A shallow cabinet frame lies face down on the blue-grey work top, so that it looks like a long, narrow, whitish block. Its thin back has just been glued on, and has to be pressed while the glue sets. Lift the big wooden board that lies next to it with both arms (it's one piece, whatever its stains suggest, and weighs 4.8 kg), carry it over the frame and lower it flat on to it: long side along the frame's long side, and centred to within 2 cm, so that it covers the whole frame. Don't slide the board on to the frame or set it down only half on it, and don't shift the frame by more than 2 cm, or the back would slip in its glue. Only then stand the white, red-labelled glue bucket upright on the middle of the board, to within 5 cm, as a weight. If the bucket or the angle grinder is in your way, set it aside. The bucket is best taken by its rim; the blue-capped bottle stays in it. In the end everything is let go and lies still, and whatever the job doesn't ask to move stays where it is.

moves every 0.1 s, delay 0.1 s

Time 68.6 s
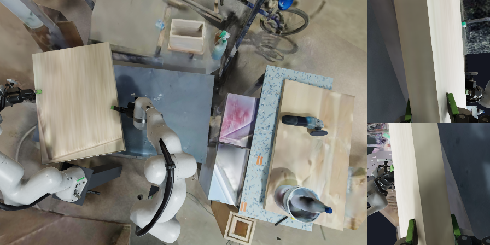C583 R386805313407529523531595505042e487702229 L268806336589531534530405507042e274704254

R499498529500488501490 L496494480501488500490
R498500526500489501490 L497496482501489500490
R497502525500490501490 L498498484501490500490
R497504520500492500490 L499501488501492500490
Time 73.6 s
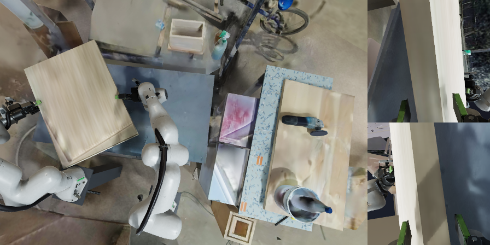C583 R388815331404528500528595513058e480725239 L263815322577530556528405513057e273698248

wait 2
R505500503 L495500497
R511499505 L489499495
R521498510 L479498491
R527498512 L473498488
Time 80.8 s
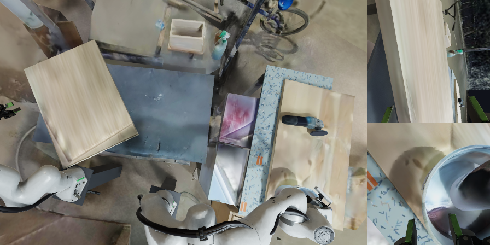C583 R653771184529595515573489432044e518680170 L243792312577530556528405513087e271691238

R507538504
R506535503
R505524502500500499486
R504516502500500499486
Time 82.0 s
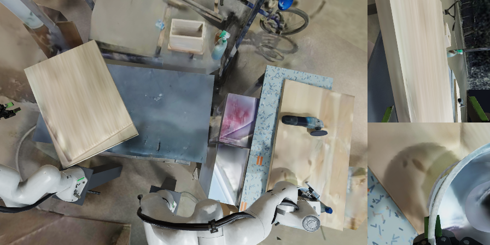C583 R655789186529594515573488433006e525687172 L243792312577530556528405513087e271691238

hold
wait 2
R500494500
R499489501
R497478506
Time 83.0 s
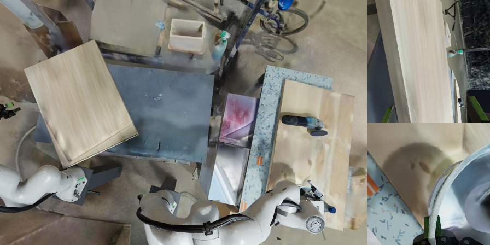C583 R652779191528595516575489435006e520683172 L243792312577530556528405513087e271691238

R475464550500492499495
R470467555500491499495
R469470556500491499495
R467475555500491499495
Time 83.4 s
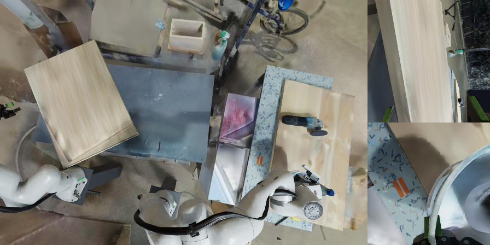C583 R641768211526595520582489444006e511676175 L243792312577530556528405513087e271691238

R465477555500490498495
R462478553500490498495
R462479553500490498495
R461481552500490499495
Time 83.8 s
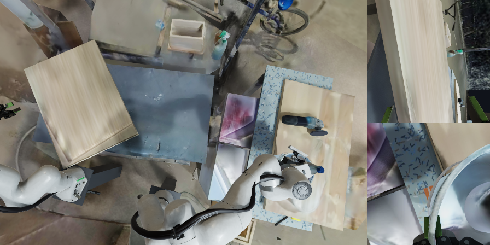C583 R625762233523595523590489457006e502671177 L243792312577530556528405513087e271691238

R460482552501489499495
R457483551501489499495
R456483549501489499495
R455484549500489499495
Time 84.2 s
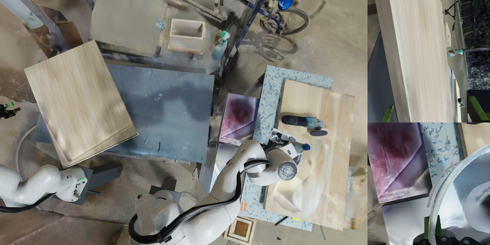C583 R606758254518594527595490472006e495668178 L243792312577530556528405513087e271691238

R454485548500489499495
R452486546501489498495
R451486545501489498495
R450487543501489498495
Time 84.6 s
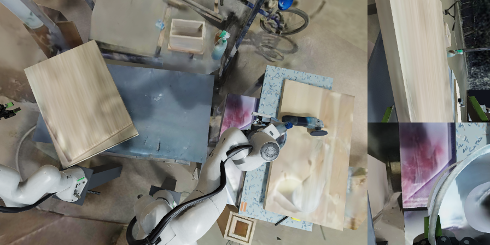C583 R586756273514595530599489488006e488666179 L243792312577530556528405513087e271691238

R449487543501489499495
R447488541501488499495
R446488539501488499495
R445488538502488499495
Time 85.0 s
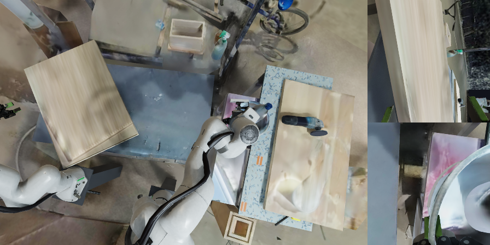C583 R563754289508594532599489506006e483665180 L243792312577530556528405513087e271691238

R445489536502489500495
R443489535502488500495
R442489534501488499495
R440489532501488499495
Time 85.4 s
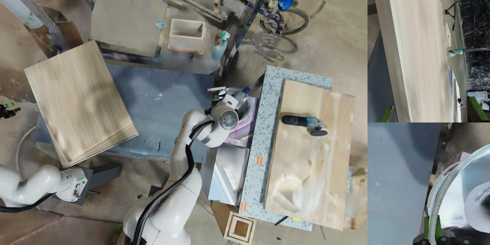C583 R540754303502594533597490523006e479665181 L243792312577530556528405513087e271691238

R440490530501489499495
R439490528501489500495
R439490527502488500495
R438491526502488500495
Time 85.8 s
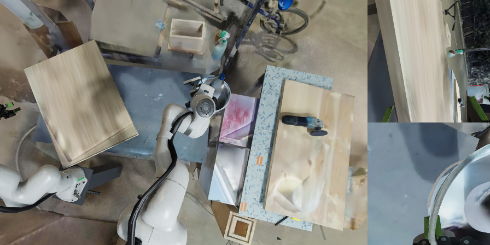C583 R514753313496594533591490539006e476665183 L243792312577530556528405513087e271691238

R437491526502488500495
R436492523501489500495
R436491522501489499495
R436492518501489499495
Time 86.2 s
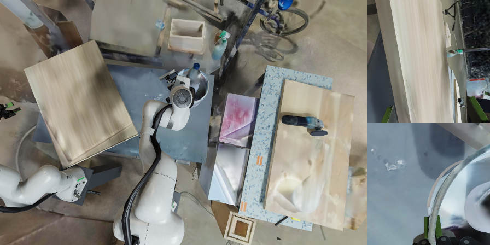C583 R487753321490594532583490555006e473665186 L243792312577530556528405513087e271691238

R435492517502488500495
R435493515502488500495
R434493514502489500495
R433493512502490500495
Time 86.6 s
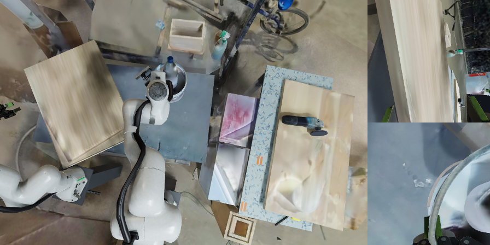C583 R460754325485594530572490568006e470667189 L243792312577530556528405513087e271691238

R433493510501489500495
R433493508501489500495
R433493507501489500495
R432494504502490500495
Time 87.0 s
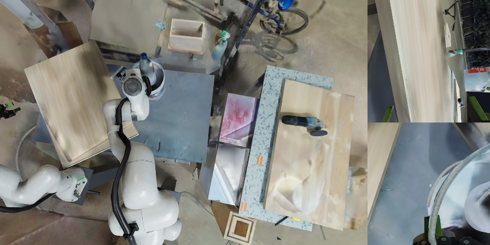C583 R432755327480594527560490579006e468669195 L243792312577530556528405513087e271691238

R432494502502490500495
R433494500501490501495
R433494499501490501495
R433495496501490500495
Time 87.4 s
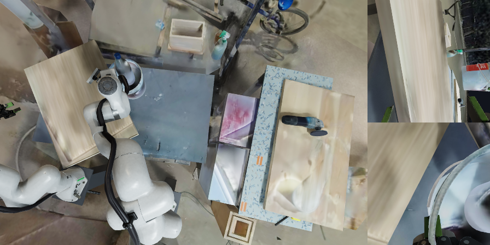C583 R404756325475594524547490588006e464672201 L243792312577530556528405513087e271691238

R432495494502490500495
R432495492501490500495
R433495492501490501495
R434497490501491500495
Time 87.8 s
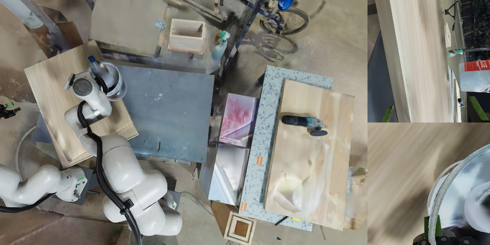C583 R377758320472594520533490594006e458677208 L243792312577530556528405513087e271691238

R433497488502491501495
R434498485501491500495
R434498484501491501495
R439499484501492500495
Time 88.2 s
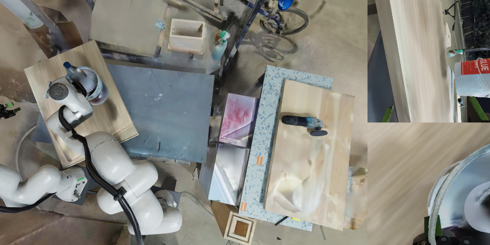C583 R350761313469594515519490598006e449683214 L243792312577530556528405513087e271691238

R442500483501493501495
R453501485501494500495
R459502487501494500495
R472504493502496500495
